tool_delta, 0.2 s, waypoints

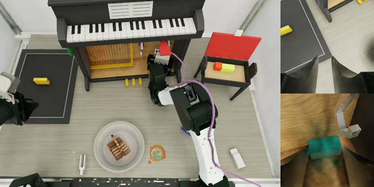R 112 794 563, 21 12 97, 98 0 -21, 64. L -334 579 245, 35 50 79, 91 0 -41, 26. Camera 826, 1 90 43, 100 -2 0

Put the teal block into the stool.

R502500501500501500499 L500500500500500500501
